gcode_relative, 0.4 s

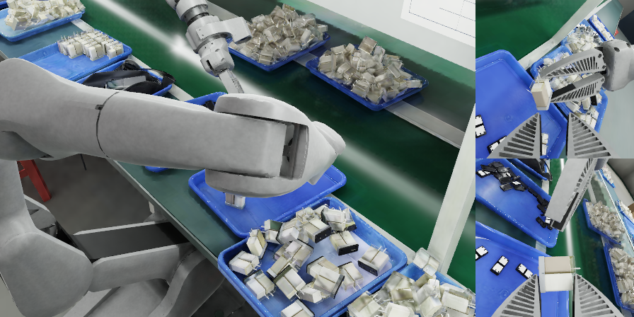R 569 -122 171, 46 68 -57, 77 0 63, 43. L 544 -43 209, -7 -78 -62, -66 -42 62, 33. Camera -121 -813 910, 49 59 -64, 77 -64 -1

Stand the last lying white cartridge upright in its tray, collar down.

T1 G91 G1 X-13.9 Y4.0 Z13.6 A-4.1 B-5.9 C14.6 S37.0
T2 G91 G1 X10.7 Y2.5 Z13.3 A-2.2 B4.0 C0.8 S35.2
